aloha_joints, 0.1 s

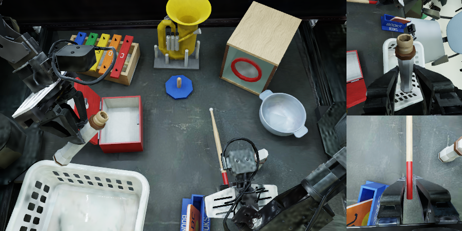R joints 35 22 12 -32 73 133, -127 -107 56, 55 10 -83, 14 -99 -3, 11. L joints 8 -33 35 -38 62 16, -78 182 270, -49 -50 -71, -86 13 50, 24. Camera -296 21 770, 45 -1 -89, -2 -100 -1
[0.146, -0.571, 0.606, -0.668, 1.086, 0.285, 0.40, 0.608, 0.388, 0.213, -0.561, 1.277, 2.328, 0.18]

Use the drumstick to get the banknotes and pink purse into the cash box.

[0.146, -0.571, 0.606, -0.668, 1.086, 0.285, 0.00, 0.609, 0.378, 0.211, -0.572, 1.273, 2.324, 0.00]
